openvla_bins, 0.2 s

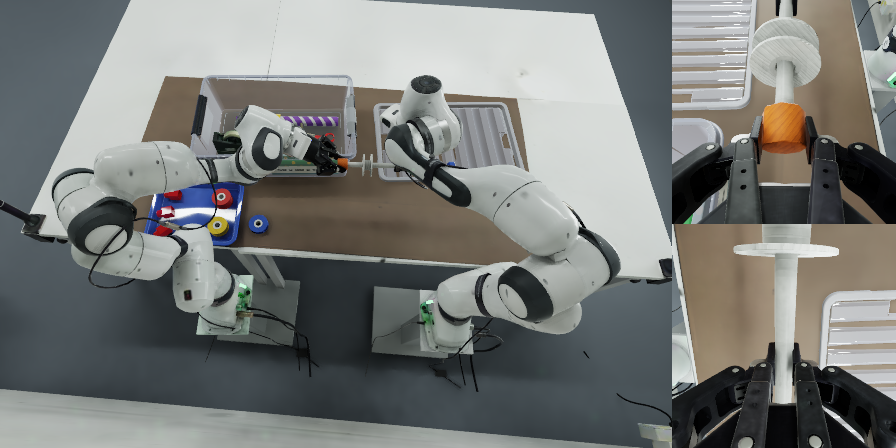R 196 -184 1082, -2 40 92, 1 -92 40, 16. L 18 -189 1083, 77 27 58, -1 91 -40, 37. Camera 1171, 1 -39 -92

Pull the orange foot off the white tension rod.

128 128 128 128 128 128 1 117 128 129 128 128 128 0
